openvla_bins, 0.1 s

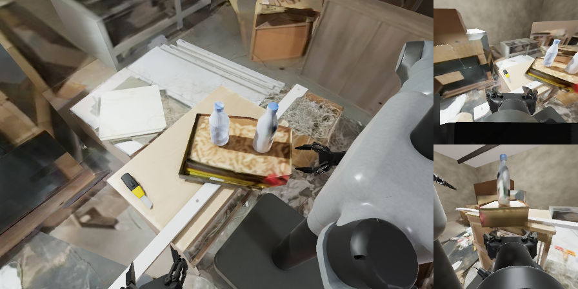R 300 51 903, -95 0 31, 18 -82 55, 89. L -148 255 549, -34 -30 89, 91 -33 24, 89. Camera 802, 0 -55 -83

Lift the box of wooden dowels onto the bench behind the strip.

128 128 128 128 128 128 255 126 125 129 130 131 132 255
